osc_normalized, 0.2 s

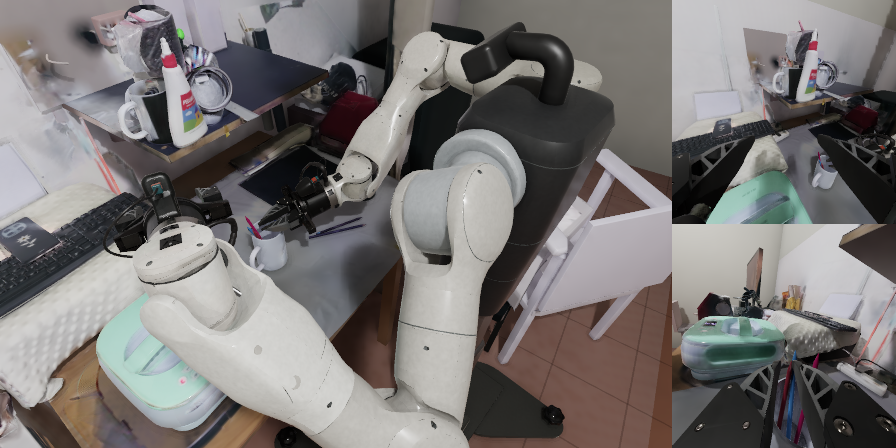R 418 194 143, 34 92 -16, 93 -31 19, 17. L 357 399 378, 88 -39 -28, -39 -92 2, 82. Camera -131 574 752, 48 -55 -68, -76 -65 -2

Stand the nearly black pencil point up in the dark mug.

[-0.194, 0.040, 0.030, -0.114, -0.230, 0.263, 0.58, 0.000, 0.000, 0.000, 0.000, 0.000, 0.000, -1.00]
